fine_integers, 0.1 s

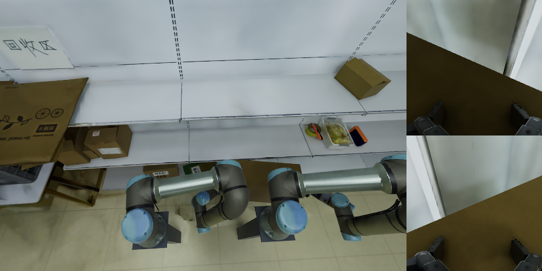R 274 -599 559, 72 54 -43, -54 6 -84, 88. L 322 -171 558, 56 -72 -41, 54 -6 84, 88. Camera -87 43 1757, 53 -2 -85, -5 -100 -1
27446,-59926,55946,-16070,12405,-3419,8760,32221,-17059,55825,17283,10064,1690,8760

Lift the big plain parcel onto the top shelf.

27690,-59287,57638,-16089,12291,-3269,8760,32205,-16880,57748,17226,10028,1631,8760
